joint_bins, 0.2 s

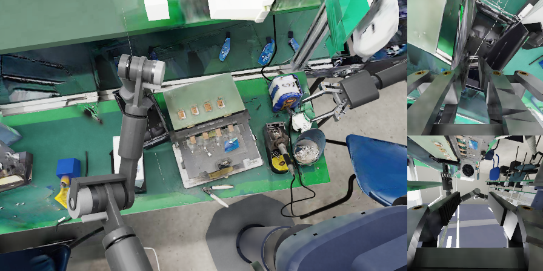R joints -85 43 79 -107 129 70 94, 368 -174 296, 1 99 -10, -99 0 -11, 52. L joints 15 83 132 57 136 112 124, 628 266 156, 10 2 -99, -40 92 -3, 17. Camera 183 230 1226, 24 -10 -97, -38 -92 0

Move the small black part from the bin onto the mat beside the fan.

128 128 128 128 128 128 128 185 134 130 115 160 137 159 88 36
